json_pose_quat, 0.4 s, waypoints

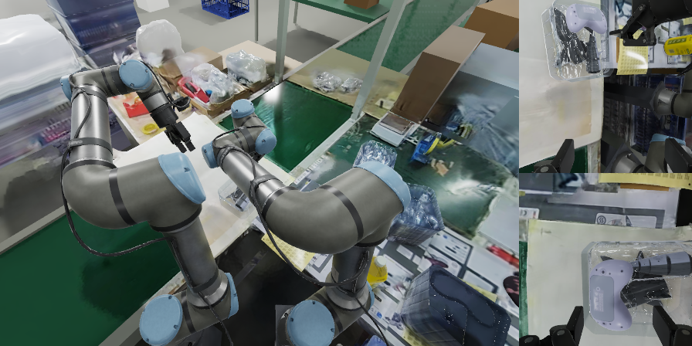R 568 -6 192, 1 -7 -100, -81 58 -5, 71. L 509 212 340, -41 -50 -76, -49 -59 65, 87. Camera -79 -62 972, 62 2 -78, 4 -100 1
{"right": {"position": [0.568, -0.006, 0.192], "rotation": [0.010, 0.457, -0.889, 0.035], "gripper": 0.071}, "left": {"position": [0.509, 0.212, 0.340], "rotation": [0.323, 0.883, -0.319, -0.116], "gripper": 0.087}}

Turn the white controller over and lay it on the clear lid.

{"right": {"position": [0.551, 0.001, 0.242], "rotation": [0.009, 0.457, -0.889, 0.034], "gripper": 0.070}, "left": {"gripper": 0.088}}
